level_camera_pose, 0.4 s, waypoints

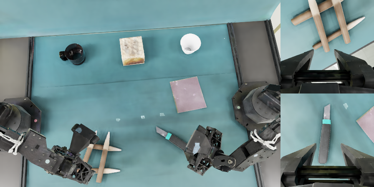R 164 884 71, -46 83 32, 48 -7 88, 53. L -220 868 -1, 5 100 -3, 84 -6 -53, 46. Camera 965, -1 96 28, 100 1 0
R541721268454583532548493588053 L445717250505600497584494447046

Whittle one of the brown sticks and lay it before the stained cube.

R540725265453582533557500582052 L445721248502600499595498469046
